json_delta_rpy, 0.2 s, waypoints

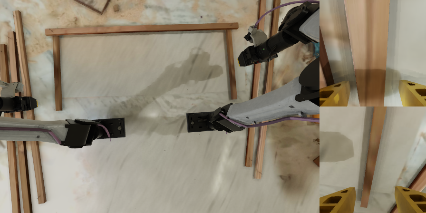R 246 -410 115, -3 2 -100, 18 -98 -2, 43. L 127 605 13, -1 -1 -100, 9 -100 1, 52. Camera 57 -1 674, 3 -3 -100, -7 -100 3

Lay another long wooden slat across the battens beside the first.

{"right": {"position": {"x": -15.5, "y": -79.1, "z": 0.0}, "rotation": {"roll": -1.0, "pitch": -0.9, "yaw": -12.9}, "grip": 0.54}, "left": {"position": {"x": 0.8, "y": 0.7, "z": -0.8}, "rotation": {"roll": -0.2, "pitch": 0.1, "yaw": 0.0}, "grip": 0.56}}
